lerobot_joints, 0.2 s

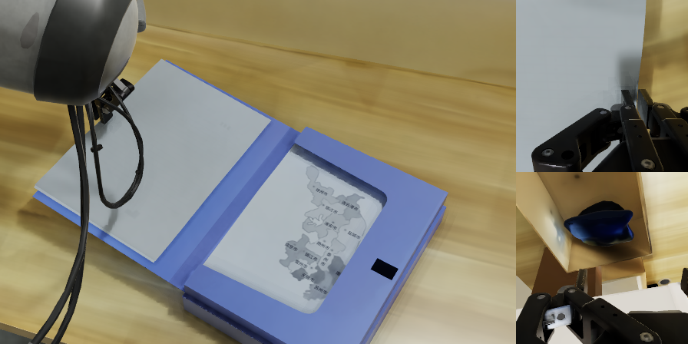R joints -4 -62 -8 -162 -3 126 -7, 347 -361 376, 45 2 -89, -1 100 1, 87. L joints -47 19 69 -141 -32 143 48, 426 503 90, 0 -1 -100, -2 100 -1, 11. Camera -78 -110 954, 50 33 -80, 55 -83 0
{"right_j1.pos": -3.5, "right_j2.pos": -62.2, "right_j3.pos": -7.6, "right_j4.pos": -161.8, "right_j5.pos": -2.7, "right_j6.pos": 126.0, "right_j7.pos": -7.2, "right_grip.pos": 100, "left_j1.pos": -46.7, "left_j2.pos": 19.4, "left_j3.pos": 69.2, "left_j4.pos": -141.5, "left_j5.pos": -32.0, "left_j6.pos": 143.3, "left_j7.pos": 47.8, "left_grip.pos": 13}

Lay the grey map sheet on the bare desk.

{"right_j1.pos": -3.5, "right_j2.pos": -62.2, "right_j3.pos": -7.6, "right_j4.pos": -161.8, "right_j5.pos": -2.7, "right_j6.pos": 126.0, "right_j7.pos": -7.2, "right_grip.pos": 100, "left_j1.pos": -46.7, "left_j2.pos": 19.3, "left_j3.pos": 69.2, "left_j4.pos": -141.5, "left_j5.pos": -31.9, "left_j6.pos": 143.3, "left_j7.pos": 47.7, "left_grip.pos": 15}
